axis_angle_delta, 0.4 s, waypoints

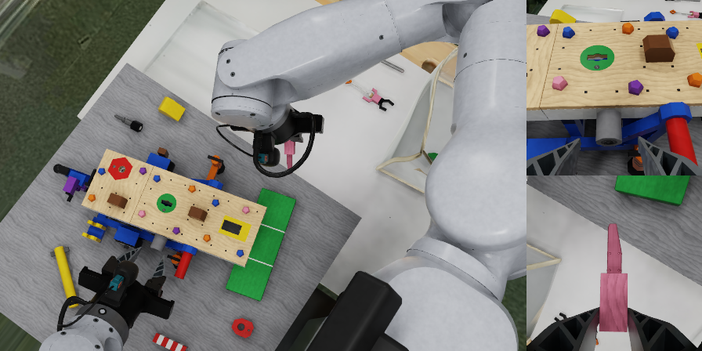R 257 -248 249, -20 -15 -97, 86 45 -25, 15. L 327 40 253, 18 -68 -71, -97 -24 -2, 37. Camera 124 22 1240, 13 -19 -97, -83 -56 0

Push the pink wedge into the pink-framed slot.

right position: 12.0 6.5 0.0; rotation: 0.78 -0.29 -0.55 19.1; gripper: 0.0
left position: 0.0 0.1 0.0; rotation: -0.37 0.93 0.10 0.7; gripper: 3.7
